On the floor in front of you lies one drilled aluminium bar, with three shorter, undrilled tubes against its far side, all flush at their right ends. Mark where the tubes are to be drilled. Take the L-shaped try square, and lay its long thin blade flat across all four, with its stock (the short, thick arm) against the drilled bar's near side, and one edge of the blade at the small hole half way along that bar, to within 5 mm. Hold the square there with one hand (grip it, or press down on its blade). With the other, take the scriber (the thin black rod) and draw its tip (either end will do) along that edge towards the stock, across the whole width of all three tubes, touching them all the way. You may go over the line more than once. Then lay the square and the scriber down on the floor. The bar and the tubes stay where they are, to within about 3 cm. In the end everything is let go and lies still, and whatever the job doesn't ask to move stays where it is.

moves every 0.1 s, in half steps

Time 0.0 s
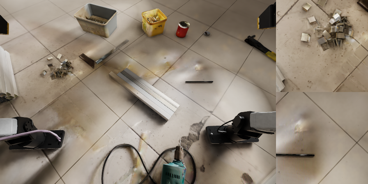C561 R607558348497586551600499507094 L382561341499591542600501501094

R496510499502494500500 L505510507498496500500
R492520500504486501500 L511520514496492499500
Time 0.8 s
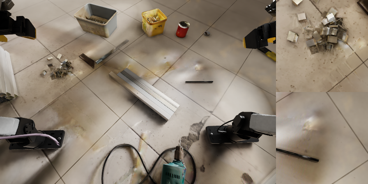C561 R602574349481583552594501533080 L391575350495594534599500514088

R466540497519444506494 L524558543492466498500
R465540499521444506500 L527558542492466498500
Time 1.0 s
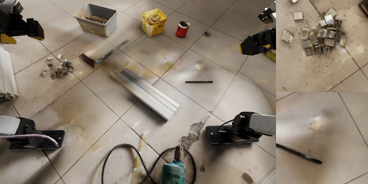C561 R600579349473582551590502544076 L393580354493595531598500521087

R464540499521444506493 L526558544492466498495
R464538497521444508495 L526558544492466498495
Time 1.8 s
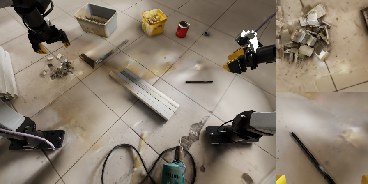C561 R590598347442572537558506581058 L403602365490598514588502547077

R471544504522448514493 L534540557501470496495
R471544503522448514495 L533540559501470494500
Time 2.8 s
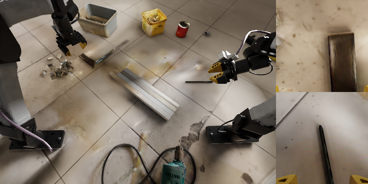C561 R582618344420559505511506599041 L413620381492600506570501571067

R487506516517478509500 L526520525501488494500
R488502518515482509500 L522516521501490496500
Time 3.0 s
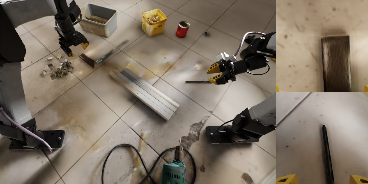C561 R581620344419558502506506600041 L414622382492600505569501573067

R490502518515484509500 L521510520501490496500
R491500517513486507500 L519510520501492496500
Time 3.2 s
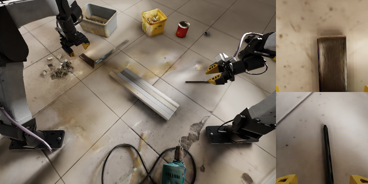C561 R581621344418557499503505600041 L415623383493600505567501574067

R491500517513486507500 L519510520501492496500
R491500517513486507500 L519512518501494496500
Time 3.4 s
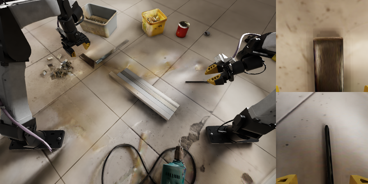C561 R580622344417556497499504600041 L416624384493600504565501576067

R491500517511488506500 L517510516503494496500
R493496515511492506500 L514506513
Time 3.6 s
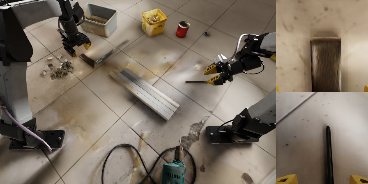C561 R579622344417556495497504600041 L416625384494600503564501577067

R497494516509494506500 L513502509
R499492516509496506500 L511502508
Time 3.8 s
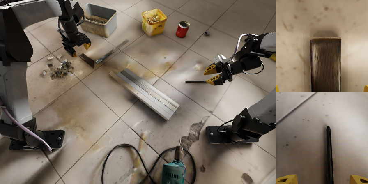C561 R579623344417556495497504600041 L416625384494600503564501577067

R499492516509496506500 L510502510
R499492516509496506500 L510502510
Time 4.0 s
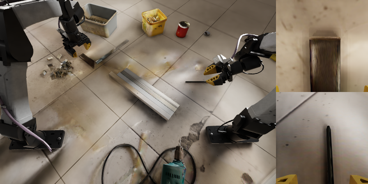C561 R579623344417556495497503600041 L417625385494600504564501577067

R497492516509496506500 L509500508
R497492514507496505500 L505500505
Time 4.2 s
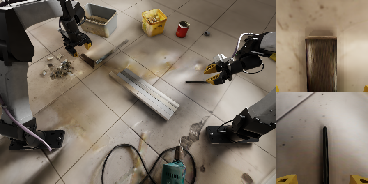C561 R579622345417556496497502600041 L417625385494600504564501577067

R497494507505496505500 L503498505
R497496504503496505500
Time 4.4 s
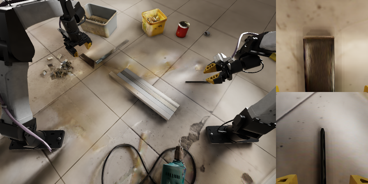C561 R579622346417555497497501600041 L418625386495600504564500577067

R500498502504496503500
hold
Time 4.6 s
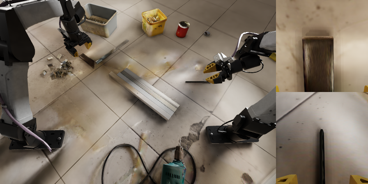C561 R579621346416555497497501600041 L418625386495600504564500577067

hold
hold
R492510498502498502494 L498508498496500497494
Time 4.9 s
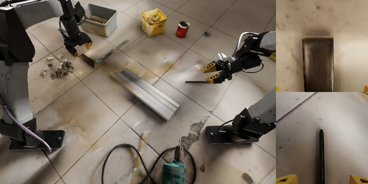C561 R579621346416555497497501600041 L418625386495600504564500577067

R484522497501498504494 L501518496495500495494
R474536497501498506492 L499530494492500490488
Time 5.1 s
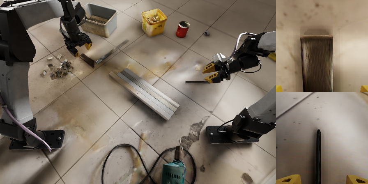C561 R578623347416554497496498600034 L418626386496600503564500577059

R468542488498500510495 L497534493490500488491
R467540481492502511500 L497536493490500488500
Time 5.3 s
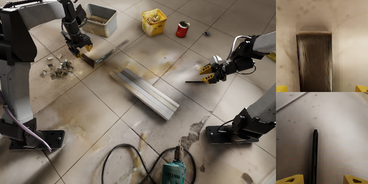C561 R575627348415553497494496600030 L420629385499600501563500577053

R477526481490504508500 L493528495491500492500
R481522484489504506500 L489524494495500495500
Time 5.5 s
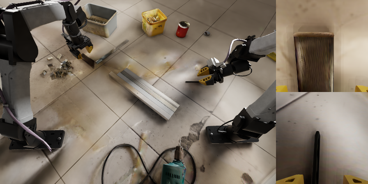C561 R574628347414551497493495600030 L420631385501600499563500578053

R483522484489506506500 L491520496
R483524482487506506500 L489518496
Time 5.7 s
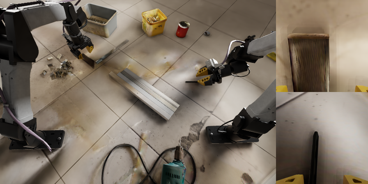C561 R573630347414551497493493600030 L420631386502600500563499578053

R485520481485506505500 L486520489494502499500
R487518483485506503500 L486522489494502499500
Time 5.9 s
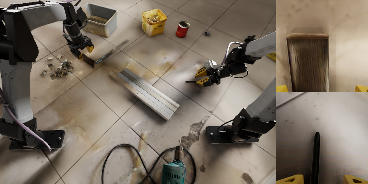C561 R572631347413550497493493599030 L420631386502600500563498578053

R489514486485506501500 L486522489494502499500
R489516484484508501500 L486524489494502499500
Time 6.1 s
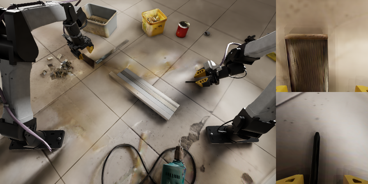C561 R571632347413550497492492599030 L420632386503600500563498578053

R489518484484508501500 L484528487494502501500
R491516482483508503500 L484526489494502501500
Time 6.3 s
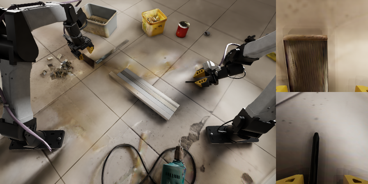C561 R570632347413549497493493599030 L421633386503600500563498578053

R494514480483506503500 L484522487494502501500
R498514481484506499500 L484518489
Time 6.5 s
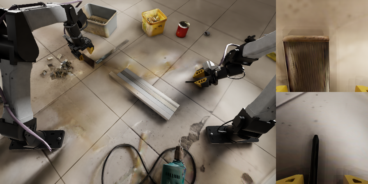C561 R570632347412548498494493600030 L420633385503600500563499578053

R498514481484506499500 L484516489
R500514482484506497500 L483516491
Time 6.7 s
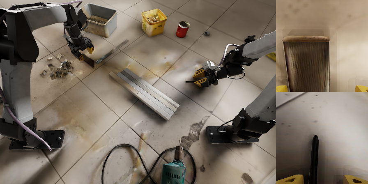C561 R570632347412548498494493600030 L420633385503600500563499578053

R500514482484504497500 L483516491
R501512484487502495500 L487510491
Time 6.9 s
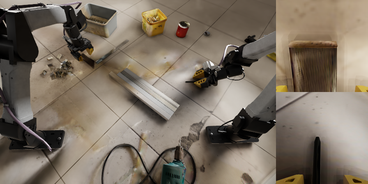C561 R570633347412547498496497600030 L419635385503600498563500578053

R503512486491502494500 L495506495
R502512488493500495500
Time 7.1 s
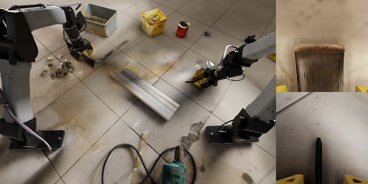C561 R569633346411546498497498600030 L418635384503600497563501577053

R502510490495498495500
R503510493497498493500
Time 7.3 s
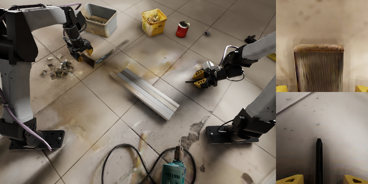C561 R569633346411546498497498600030 L418635384503600497564500577053

R505510493497498493500
R503510493497498493470 L500498500500498500460
